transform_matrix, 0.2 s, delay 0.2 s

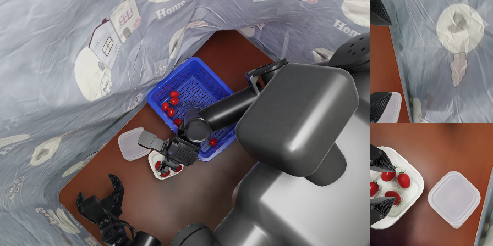R 257 132 87, 15 19 -97, 34 -93 -13, 42. L 372 342 174, 79 -20 -58, -24 -97 1, 103. Camera 122 172 1273, 15 -16 -98, -73 -68 0
right matrix: 0.927 0.341 0.155 0.257 0.309 -0.931 0.195 0.132 0.210 -0.133 -0.969 0.087; gripper: 0.042
left matrix: 0.566 -0.241 0.788 0.372 -0.134 -0.970 -0.201 0.342 0.813 0.009 -0.582 0.174; gripper: 0.103

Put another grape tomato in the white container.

right matrix: 0.969 0.156 0.189 0.278 0.130 -0.981 0.145 0.087 0.208 -0.116 -0.971 0.145
